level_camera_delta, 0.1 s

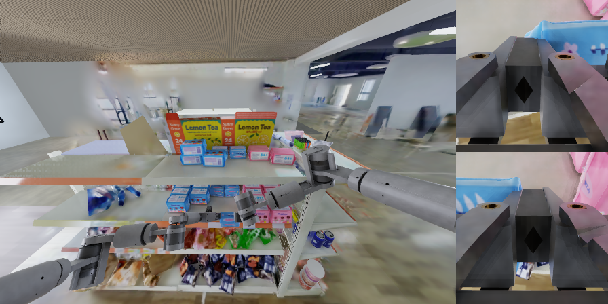R 64 679 528, -4 76 65, 100 3 2, 0. L -67 687 531, 39 71 59, 92 -30 -25, 0. Base. Camera 792, -1 43 90, 100 1 0

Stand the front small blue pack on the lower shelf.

R500504510490500499500 L500504510489500501500 B500500500
